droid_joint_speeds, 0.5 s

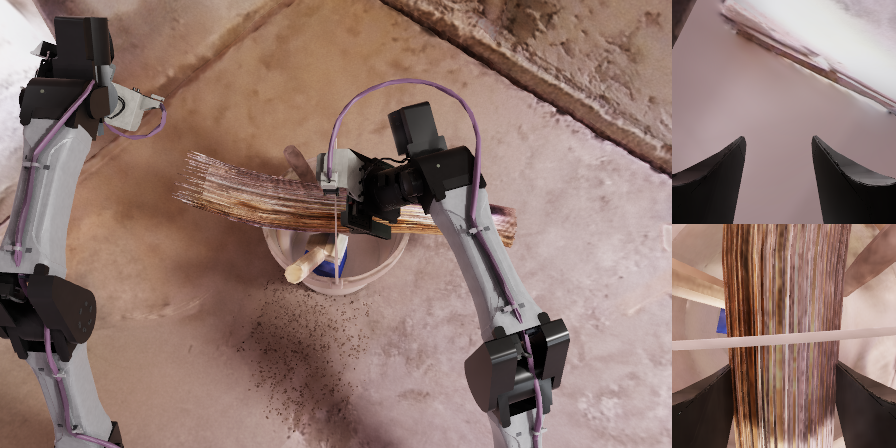R joints 26 131 134 -66 -39 -65, 435 -4 194, 4 72 -69, 98 11 18, 67. L joints 6 120 130 -54 -38 110, 510 490 343, 51 67 -55, -83 20 -53, 50. Camera -20 -46 1039, 45 7 -89, 16 -99 0

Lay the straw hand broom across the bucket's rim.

[0.00, 0.00, -0.01, 0.00, 0.00, 0.00, 0.70, 0.00, 0.00, 0.00, 0.00, 0.00, 0.00, 0.43]
